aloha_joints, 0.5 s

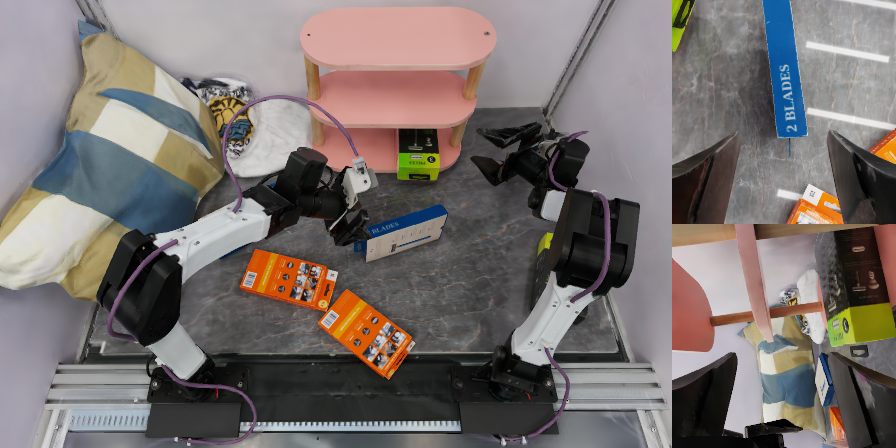R joints -18 110 58 37 -50 81, 481 -303 173, 83 54 -15, -14 -4 -99, 77. L joints -38 95 67 -11 32 23, 298 -30 163, 20 -83 -52, -97 -23 0, 71. Camera -175 -3 944, 51 3 -86, 0 -100 -3
[-0.666, 1.655, 1.169, -0.183, 0.554, 0.403, 0.83, -0.319, 1.921, 1.008, 0.654, -0.868, 1.405, 0.90]

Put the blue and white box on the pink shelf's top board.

[-0.665, 1.676, 1.176, -0.202, 0.552, 0.420, 0.84, -0.319, 1.893, 1.009, 0.653, -0.868, 1.406, 0.91]
